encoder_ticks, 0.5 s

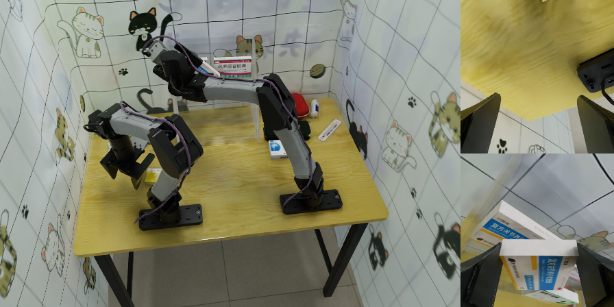R joints 57 118 104 4 59 -36, 421 135 298, 100 -3 -9, 4 -70 71, 80. L joints 45 66 49 -72 5 82, 99 358 103, 7 -5 -100, -59 -81 0, 87. Camera -692 134 1069, 66 -9 -74, -13 -99 0
2701,3394,3232,2091,2715,1634,80,2566,2801,2605,1224,2104,2976,87

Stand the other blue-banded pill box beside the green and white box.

2696,3375,3166,2141,2703,1644,73,2566,2801,2605,1224,2104,2976,87
